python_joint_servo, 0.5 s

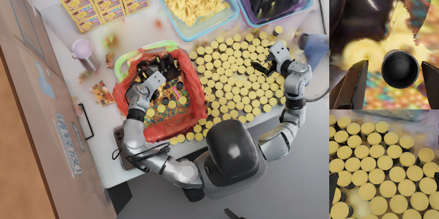R joints -30 -44 -30 -20 -10 77 80, 303 -270 170, 71 34 -62, 38 -92 -8, 82. L joints -95 60 -97 18 -59 31 -41, 338 134 60, 15 -39 -91, -93 -38 0, 45. Camera 84 178 1325, 13 -5 -99, -34 -94 0
right.servo_j([-0.516, -0.773, -0.523, -0.356, -0.170, 1.350, 1.392])
right.gripper.move(0.082)
left.servo_j([-1.664, 1.049, -1.691, 0.308, -1.037, 0.543, -0.719])
left.gripper.move(0.045)

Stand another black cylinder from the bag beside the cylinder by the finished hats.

left.servo_j([-1.670, 1.054, -1.692, 0.300, -1.035, 0.544, -0.725])
left.gripper.move(0.020)
